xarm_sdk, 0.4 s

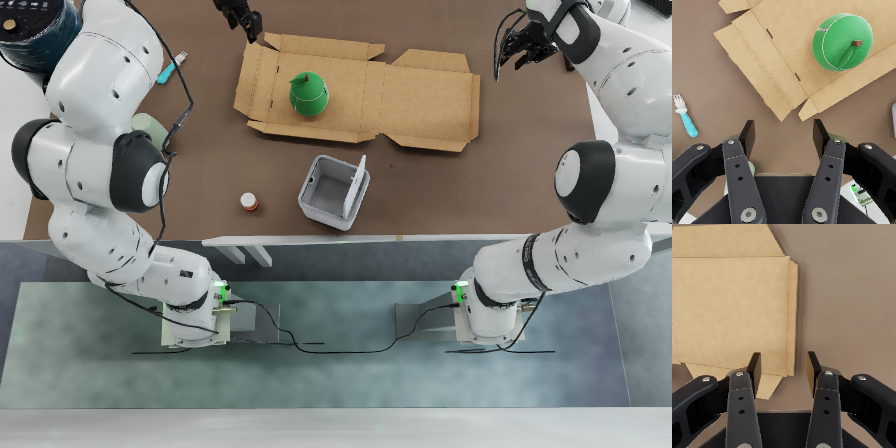R 532 -435 198, 1 23 -97, -11 -97 -23, 43. L 562 230 282, 0 0 -100, -67 -74 0, 60. Camera -156 16 1131, 27 0 -96, -1 -100 0
right.set_servo_cartesian([531.6, -435.1, 198.3, -166.7, 1.0, -6.3])
right.set_gripper_position(415)
left.set_servo_cartesian([562.2, 230.5, 282.1, 179.9, 0.3, -41.9])
left.set_gripper_position(578)

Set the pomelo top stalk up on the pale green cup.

right.set_servo_cartesian([522.6, -442.2, 146.4, -160.8, -0.1, -6.9])
right.set_gripper_position(275)
left.set_servo_cartesian([551.4, 168.6, 255.2, 180.1, -0.1, -57.0])
left.set_gripper_position(471)
